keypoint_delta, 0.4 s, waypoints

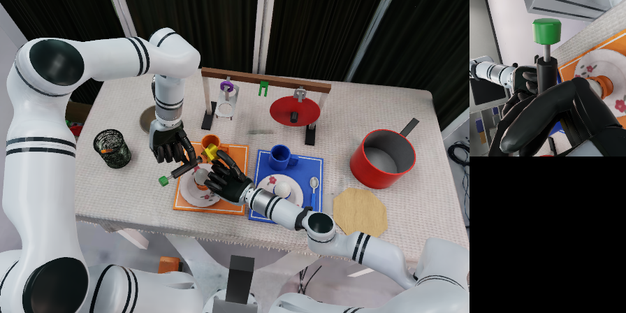R -48 656 359, -25 -59 77, -55 74 39, 43, tips -24 96 120, -41 131 137, -37 79 86, -44 88 62, -63 86 55. L -106 676 336, 65 57 -50, -47 82 32, 19, tips 4 95 111, 24 113 139, 24 83 82, 40 84 70, 57 81 61. Camera 834, 0 88 47, 100 0 0

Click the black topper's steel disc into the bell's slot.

R495501499478530515525466483t500500501i500500500r500500500l500500500 L503500498509484493491515505t500500500i500500500m500500500r500500500
